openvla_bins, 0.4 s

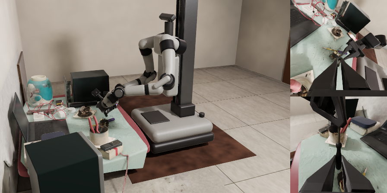R -266 107 1872, -13 68 -72, -99 -4 14, 16. L -278 63 1795, -37 20 91, 66 -63 41, 9. Base. Camera 873, 0 -94 -34

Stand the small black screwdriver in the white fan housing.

128 128 128 128 128 128 25 128 128 127 127 129 128 0 128 128 128
